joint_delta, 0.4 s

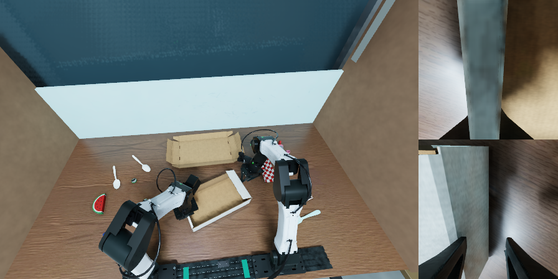R joints 0 123 94 -74 -22 -23, 355 -190 62, -21 37 -90, 30 -86 -42, 35. L joints -33 98 53 -46 0 -53, 226 111 20, -1 3 -100, 36 -93 -3, 8. Camera -45 9 872, 65 -4 -76, -8 -100 -2

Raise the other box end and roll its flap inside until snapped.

R509494506486457494512 L501498500497516502492
